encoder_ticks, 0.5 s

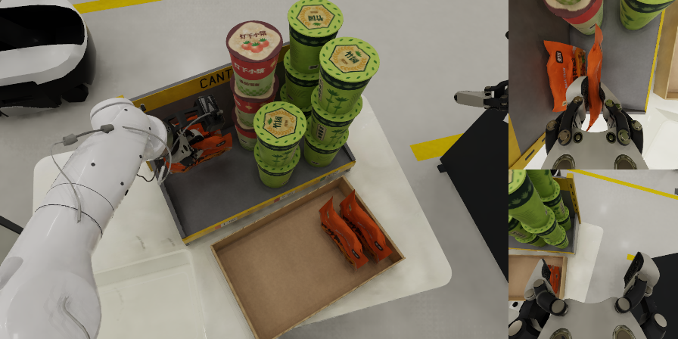R joints -6 2 24 -104 3 -1 52, 492 -438 407, 79 21 -57, 25 -97 0, 125. L joints -12 -82 52 -44 -1 -45 -12, 630 71 193, 26 -46 -85, -96 -17 -21, 16. Camera 196 63 897, 44 -13 -89, -28 -96 0
1977,2070,2318,860,2081,2038,2642,125,1909,1119,2634,1553,2038,1531,1914,16

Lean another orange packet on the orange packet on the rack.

1977,2070,2318,860,2081,2038,2642,126,1952,1083,2644,1632,2054,1503,1912,0
